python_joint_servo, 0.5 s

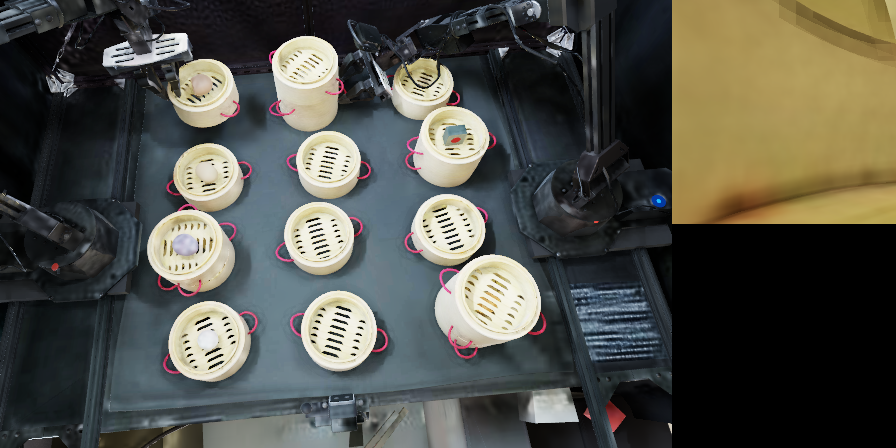R joints -58 36 11 -95 -54 50, 326 -51 31, -14 86 -50, -98 -17 -1, 41. L joints 61 0 23 -5 66 -35, 278 287 121, -4 -7 -100, -10 99 -7, 13. Camera -290 -3 778, 37 -2 -93, -8 -100 -2
right.servo_j([-1.008, 0.629, 0.194, -1.662, -0.943, 0.864])
right.gripper.move(0.041)
left.servo_j([1.056, 0.007, 0.396, -0.084, 1.159, -0.603])
left.gripper.move(0.013)

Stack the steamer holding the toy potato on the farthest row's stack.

right.gripper.move(0.000)
left.servo_j([0.811, 0.171, -0.174, -0.073, 1.518, -0.880])
left.gripper.move(0.000)
